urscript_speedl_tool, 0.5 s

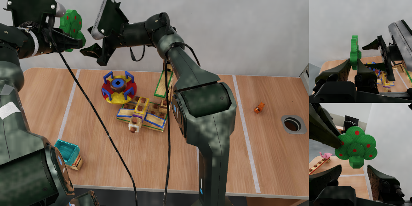R -185 462 544, -90 36 23, 17 -19 97, 67. L -235 412 501, 17 57 80, 98 -3 -19, 16. Camera 712, 0 81 58, 100 0 0

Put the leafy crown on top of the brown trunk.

speedl(in_tool([-0.001, 0.006, 0.042, -0.01, 0.00, -0.02]), a=5) # right
rq_move(82) # right
speedl(in_tool([0.000, 0.000, 0.000, 0.00, 0.00, 0.00]), a=5) # left
rq_move(255) # left
